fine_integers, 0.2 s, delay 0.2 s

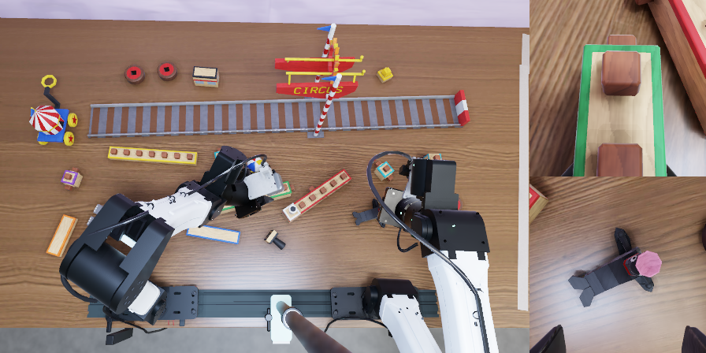R 197 -271 167, 34 -9 -94, -26 -97 0, 47. L 252 -6 32, 15 -68 -72, -96 -27 4, 31. Camera 40 21 912, 28 -2 -96, 0 -100 2
19702,-27054,16691,30240,-3932,5530,4687,25236,-627,3195,20311,-15151,7790,3128

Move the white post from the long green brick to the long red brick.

20468,-27968,16936,30335,-2518,6515,4708,26294,-736,3240,20340,-15291,8700,0
